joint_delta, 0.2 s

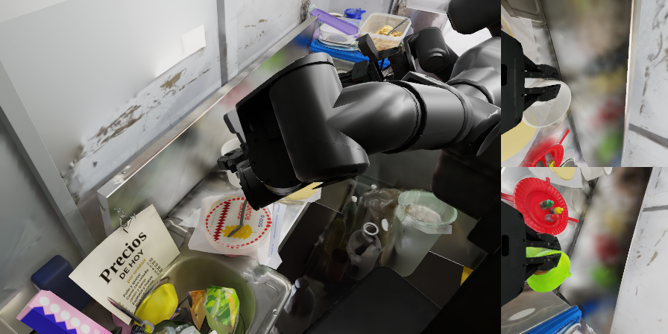R joints -16 -33 20 -136 -36 69 -7, 507 -90 126, 75 40 -52, 57 -80 21, 8. L joints -5 114 -52 -137 99 -26 23, 426 373 118, 82 -8 -57, -1 -99 12, 7. Camera -159 757 740, 57 -46 -68, -62 -78 0

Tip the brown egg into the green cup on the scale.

R511492499513508476505492 L501489502506497498504493
